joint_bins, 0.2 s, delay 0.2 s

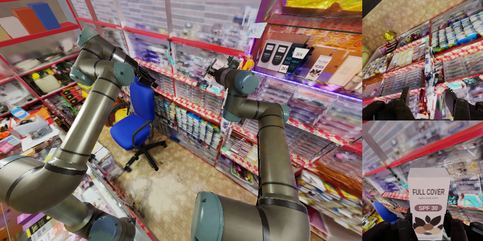R joints 68 -105 101 -152 -63 203, 596 -273 597, 92 11 -37, -11 -85 -52, 46. L joints 66 -83 58 -94 -125 42, 543 39 599, 11 -68 -73, 97 24 -8, 57. Camera -75 -50 980, 67 -4 -74, -10 -99 -3

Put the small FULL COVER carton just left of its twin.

97 125 125 136 121 104 106 128 128 128 128 128 128 167
